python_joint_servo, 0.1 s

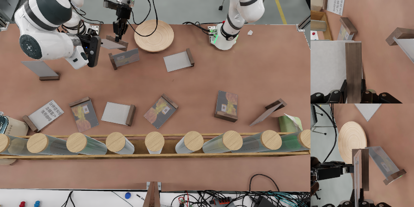R joints 19 -3 0 -110 30 75 -46, 325 -251 391, -63 28 -73, 67 -29 -69, 7. L joints -72 23 -14 -99 63 129 -8, 207 -193 289, 65 -29 -70, -64 29 -71, 24. Camera 874 19 1046, -35 0 -94, -1 100 0
right.servo_j([0.338, -0.044, 0.007, -1.916, 0.517, 1.317, -0.810])
right.gripper.move(0.007)
left.servo_j([-1.260, 0.404, -0.249, -1.726, 1.093, 2.244, -0.138])
left.gripper.move(0.024)

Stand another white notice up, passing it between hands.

right.servo_j([0.337, -0.049, 0.005, -1.918, 0.511, 1.317, -0.811])
right.gripper.move(0.000)
left.servo_j([-1.264, 0.403, -0.250, -1.723, 1.089, 2.231, -0.142])
left.gripper.move(0.048)
